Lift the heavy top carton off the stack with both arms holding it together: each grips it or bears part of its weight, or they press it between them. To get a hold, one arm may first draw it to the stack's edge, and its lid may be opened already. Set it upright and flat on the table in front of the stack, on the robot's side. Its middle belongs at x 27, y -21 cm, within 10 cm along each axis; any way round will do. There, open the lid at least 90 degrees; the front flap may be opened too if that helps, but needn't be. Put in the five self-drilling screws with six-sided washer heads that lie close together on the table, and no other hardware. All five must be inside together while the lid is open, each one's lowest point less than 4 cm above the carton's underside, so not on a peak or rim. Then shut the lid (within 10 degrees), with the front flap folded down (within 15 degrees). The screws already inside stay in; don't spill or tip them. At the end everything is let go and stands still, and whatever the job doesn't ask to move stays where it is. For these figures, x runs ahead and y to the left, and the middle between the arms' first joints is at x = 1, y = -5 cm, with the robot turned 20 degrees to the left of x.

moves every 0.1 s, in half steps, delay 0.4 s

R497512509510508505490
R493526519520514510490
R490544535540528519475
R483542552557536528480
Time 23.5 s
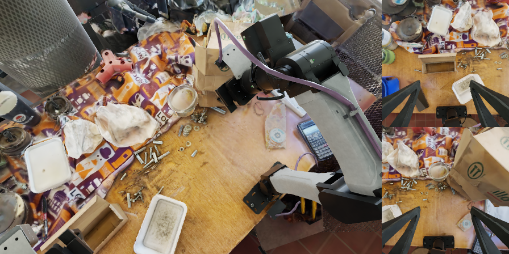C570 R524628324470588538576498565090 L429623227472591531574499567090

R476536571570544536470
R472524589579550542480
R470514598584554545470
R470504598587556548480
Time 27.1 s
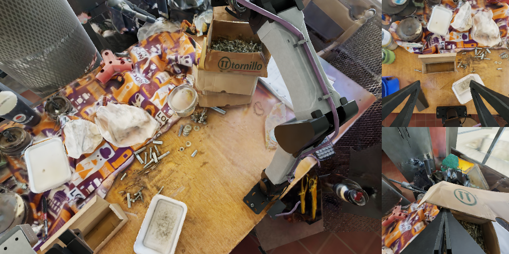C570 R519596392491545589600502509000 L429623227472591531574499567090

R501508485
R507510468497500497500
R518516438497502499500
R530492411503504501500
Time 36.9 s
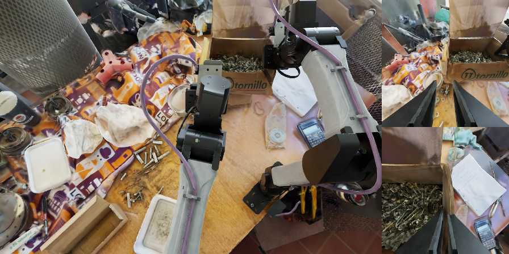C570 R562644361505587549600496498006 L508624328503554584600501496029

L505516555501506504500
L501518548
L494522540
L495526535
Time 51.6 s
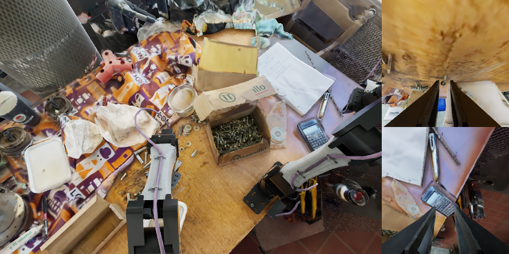C570 R634669324504600503587498450033 L471695264476586455589500454019

L497514497494502500500
L497514497494502500500
L497512497
L497512499
L497510499
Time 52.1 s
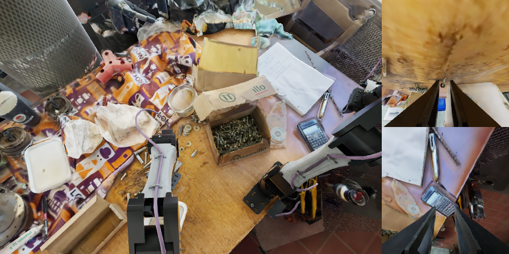C570 R634669324504600503587498450033 L471696264476585454589500454019

L497510499
L497510499
L497510499
L499510498
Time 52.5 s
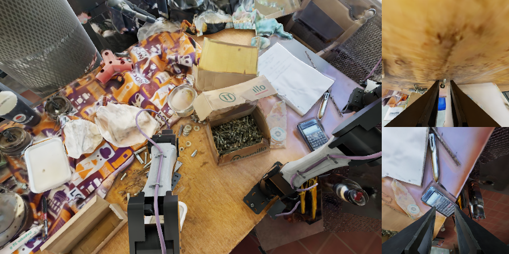C570 R634669324504600503587498450033 L471696264476585452589499453019

L500510500
L500510500
L500510500
L500510500
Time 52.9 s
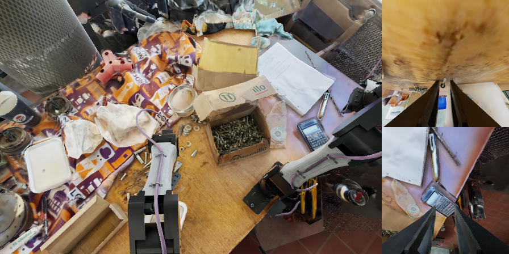C570 R634669324504600503587498450033 L470696263476584452588499453019

L501506502502500499482
L499502503504500501482
L501502504504500499495
L502502506
L502482512512498498500
L502462520521498500500
L513424534535504497497
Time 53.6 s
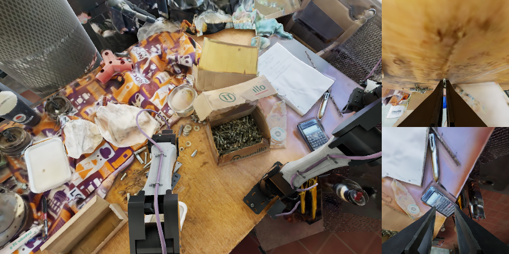C570 R634669324504600503587498450033 L470696263475584451588499452004

L522388550547508496497
L570362568550532484497
L616356574547554477497
L656370580545572475497
L669382574543576476497
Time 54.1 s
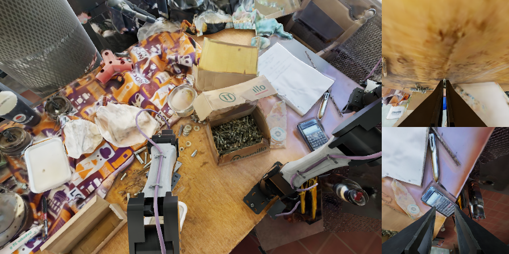C570 R634669324504600503587498450033 L470694264475586456588501452004

L664392578551570484497
L657396590566564489497
L659402602577560492497
L661404616584556492497
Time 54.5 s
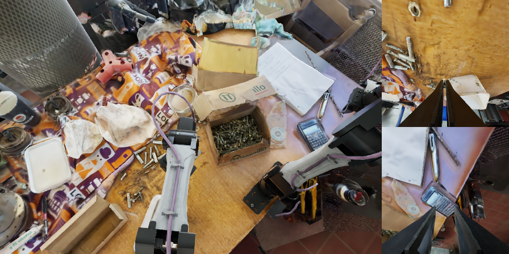C570 R634669324504600503587498450033 L487678277474595483572507431004

L655422623567538491497
L645440626548518493497
L614482621532506494497
L575532596518498496497
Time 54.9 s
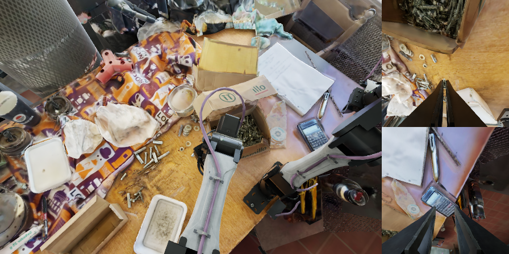C570 R634669324504600503587498450033 L516671288479596517541525412004

L528560562506496500497
L511556561510496497497
L508524556515496493497
L507496554518496490497
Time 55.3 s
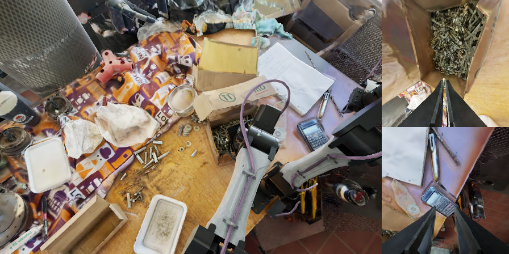C570 R634669324504600503587498450033 L535670305484592536532539414004

L512470544520498489497
L517460534518500490497
L519460526517500493514
L517460522515500493509
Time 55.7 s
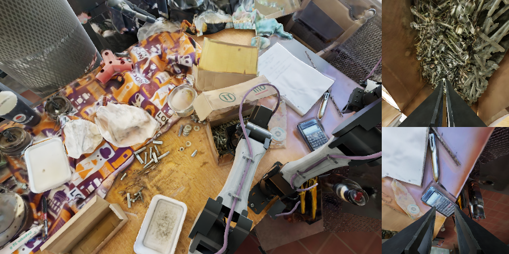C570 R634669324504600503587498450033 L535687310480593531532536412004

L517438507513500494506
L519416494513500494500
L518376471513500494500
L514334451515500493500
